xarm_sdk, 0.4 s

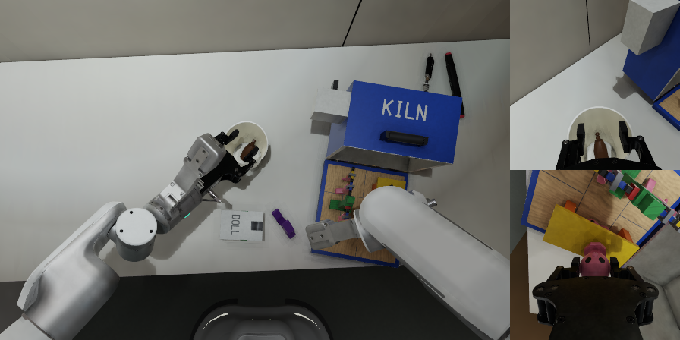R 523 -244 109, 16 -32 -93, 93 36 4, 37. L 634 46 135, 68 -60 -42, -66 -75 0, 43. Camera 444 10 866, 19 1 -98, 1 -100 -1
right.set_servo_cartesian([522.6, -244.0, 108.8, 177.7, 20.8, 110.0])
right.set_gripper_position(450)
left.set_servo_cartesian([634.0, 46.0, 135.2, 179.5, -65.0, -41.1])
left.set_gripper_position(514)

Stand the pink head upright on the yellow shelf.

right.set_servo_cartesian([520.8, -243.6, 95.4, 174.0, 22.5, 108.8])
right.set_gripper_position(281)
left.set_servo_cartesian([634.0, 46.1, 135.2, 179.5, -64.9, -41.1])
left.set_gripper_position(527)
